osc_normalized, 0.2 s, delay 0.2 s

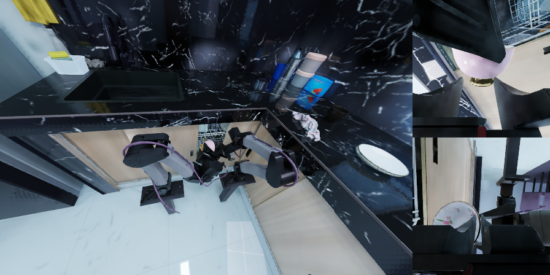R 125 -68 -252, 6 75 -66, -100 2 -7, 9. L 147 -14 -207, 94 -31 -10, 3 38 -92, 56. Camera -260 122 335, 65 -23 -72, -22 -97 11

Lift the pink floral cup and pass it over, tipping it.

[0.004, 0.000, 0.000, -0.001, 0.002, -0.008, 1.00, 0.000, 0.000, 0.000, 0.001, -0.007, 0.000, -0.30]
